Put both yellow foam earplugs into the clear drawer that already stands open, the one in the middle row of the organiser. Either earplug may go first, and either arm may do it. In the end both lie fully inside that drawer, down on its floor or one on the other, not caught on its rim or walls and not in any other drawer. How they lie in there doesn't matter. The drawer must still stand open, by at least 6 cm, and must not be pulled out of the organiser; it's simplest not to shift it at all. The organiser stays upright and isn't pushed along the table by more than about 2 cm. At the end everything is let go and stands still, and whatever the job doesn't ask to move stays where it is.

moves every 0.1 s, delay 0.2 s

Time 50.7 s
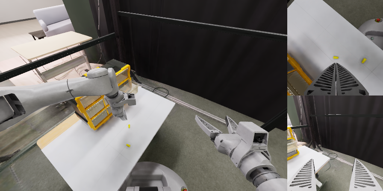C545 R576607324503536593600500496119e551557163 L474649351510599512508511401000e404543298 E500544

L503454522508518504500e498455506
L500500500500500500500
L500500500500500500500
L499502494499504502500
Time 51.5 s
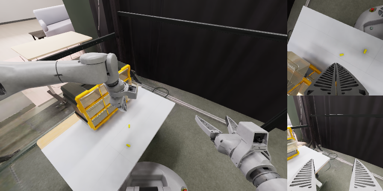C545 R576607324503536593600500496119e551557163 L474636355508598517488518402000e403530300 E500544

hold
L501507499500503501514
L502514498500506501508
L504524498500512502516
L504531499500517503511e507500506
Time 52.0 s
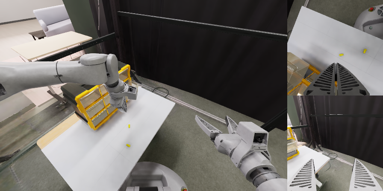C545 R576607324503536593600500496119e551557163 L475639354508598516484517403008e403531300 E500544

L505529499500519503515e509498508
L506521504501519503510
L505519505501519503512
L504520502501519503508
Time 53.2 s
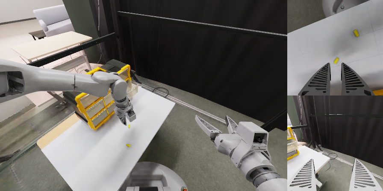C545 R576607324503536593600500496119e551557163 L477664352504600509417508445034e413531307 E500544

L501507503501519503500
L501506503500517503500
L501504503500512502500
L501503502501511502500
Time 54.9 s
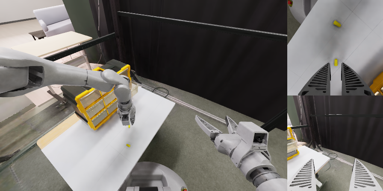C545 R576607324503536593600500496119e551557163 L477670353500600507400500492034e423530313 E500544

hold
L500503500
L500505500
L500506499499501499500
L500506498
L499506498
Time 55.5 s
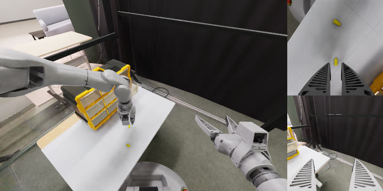C545 R576607324503536593600500496119e551557163 L477671354500600508400501493034e423530313 E500544

L500506498
L500507498
L500506498
L500505498
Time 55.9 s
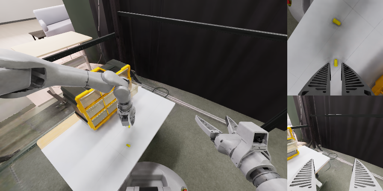C545 R576607324503536593600500496119e551557163 L477673354501600507400501493034e424531313 E500544

L500506499
L500507499
L500505498
L500504498
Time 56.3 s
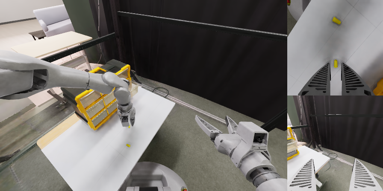C545 R576607324503536593600500496119e551557163 L477675354501600507400501493034e425532313 E500544

L500504499
L500504499
L500503498
L500502498
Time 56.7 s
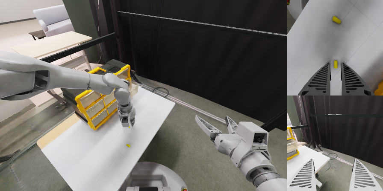C545 R576607324503536593600500496119e551557163 L477676354501600507400501493034e425533313 E500544

L501502498
L501502498500500500466
L500501499500500500466
L500501499500500500486
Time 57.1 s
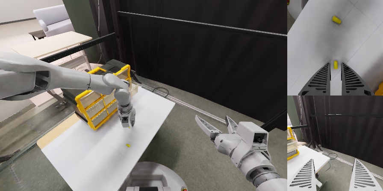C545 R576607324503536593600500496119e551557163 L476676354500600507400501493014e425533313 E500544

hold
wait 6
L500491500500499500496
L500482501501497499496
L500465504502492497496
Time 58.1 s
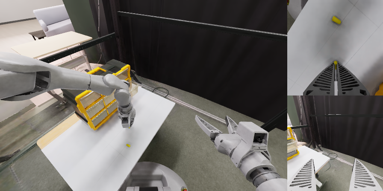C545 R576607324503536593600500496119e551557163 L476676353500600507400501493004e424532312 E500544

L499452507503488496496
L498446510504485496496
L497445511504484496496
L497446511504483495496
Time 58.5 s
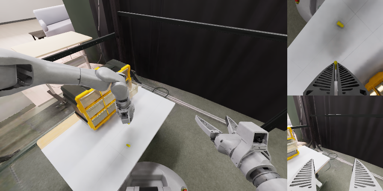C545 R576607324503536593600500496119e551557163 L477660355503599511402506479004e415525309 E500544

L497448512504483495496
L497451514504483495496
L498454516504483495496
L498459520504483495496
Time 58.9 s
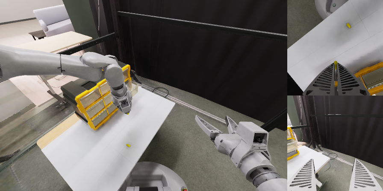C545 R576607324503536593600500496119e551557163 L476639359507598518411514457004e407517303 E500544

L499463524504483495496
L501473529503484496496
L503482532503486496496e512488507
L503489527502489497496e512488508
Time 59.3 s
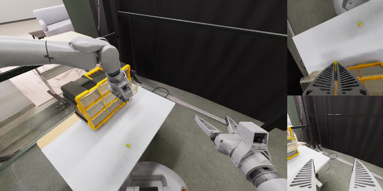C545 R576607324503536593600500496119e551557163 L476625369509596525424523439004e404513301 E500544

L503486528502491497496
L503487525502492497496
L503489522502493498496
L503492517501494498496
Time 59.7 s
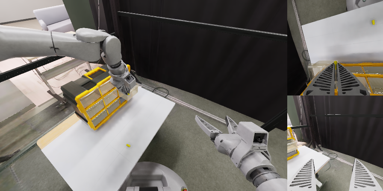C545 R576607324503536593600500496119e551557163 L477621380509595529435528430004e408510303 E500544

L503493513501495498496
L502496508500497499496e508490503
L502492510500496499496e509488503
L502483518502495498496
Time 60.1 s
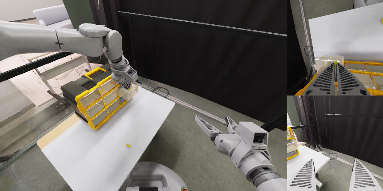C545 R576607324503536593600500496119e551557163 L477620384508595531440529426004e411509305 E500544

L502488513501496498496
L501496504
L501498500
L501498500
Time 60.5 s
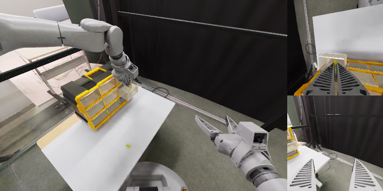C545 R576607324503536593600500496119e551557163 L477616389508594533444531424004e413507306 E500544

L501498500
L501498500
L501498500
hold
hold
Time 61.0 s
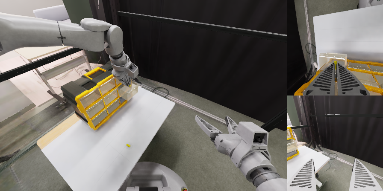C545 R576607324503536593600500496119e551557163 L478616389508594532444531423004e413507306 E500544

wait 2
L500501506
L500501513
L502513519
L504525521
L504525517500501500496
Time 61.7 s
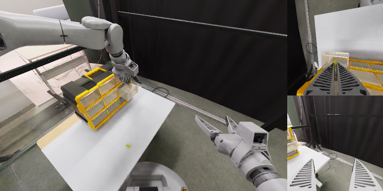C545 R576607324503536593600500496119e551557163 L477617394508594533445531423004e416508308 E500544

L503528512
L502532511
L502532508
L502525506
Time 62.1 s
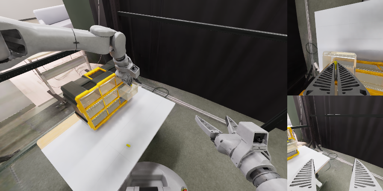C545 R576607324503536593600500496119e551557163 L479627400509594532445532423004e421513311 E500544

L501520505
L500517505
L500515504
L500512503
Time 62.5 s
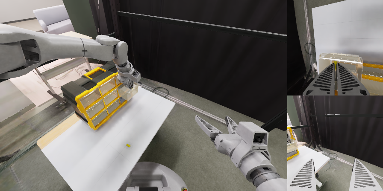C545 R576607324503536593600500496119e551557163 L480635403509594532445531423004e425518313 E500544

L500509502
L499507502
L499507502
L499508502
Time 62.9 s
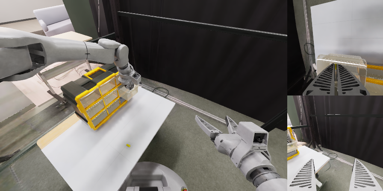C545 R576607324503536593600500496119e551557163 L480638404509594532445531423004e427520314 E500544

L500508502
L499507502501501501520
L499507502501501501520
L499505501500501501514
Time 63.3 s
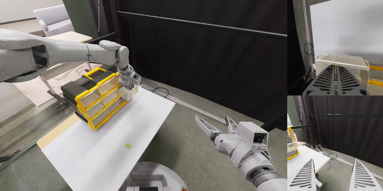C545 R576607324503536593600500496119e551557163 L480640404509594532444531423008e428521315 E500544

L499503501
L499502500
L498503499
L498503499
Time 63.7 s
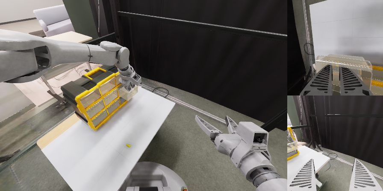C545 R576607324503536593600500496119e551557163 L481640405509594532444531423022e429521315 E500544

L498503499
hold
hold
hold
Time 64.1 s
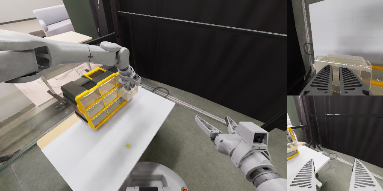C545 R576607324503536593600500496119e551557163 L480641405508594532444531424022e429521315 E500544

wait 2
L500491497
L499482494
L496464490
L495451486
L496451483
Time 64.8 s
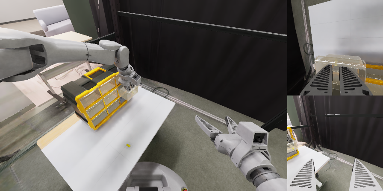C545 R576607324503536593600500496119e551557163 L479635401508595532442530424022e425517313 E500544

L496458480
L496474472499498499506
L496486467498498499506
L495492465497498500500
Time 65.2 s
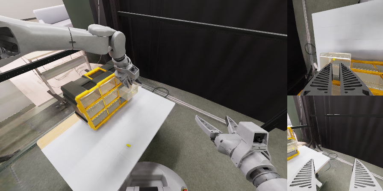C545 R576607324503536593600500496119e551557163 L478620392508594532443530424024e416509308 E500544

L495498464497498500505
L497502464497498500500
L496505463497498500500
L497502477
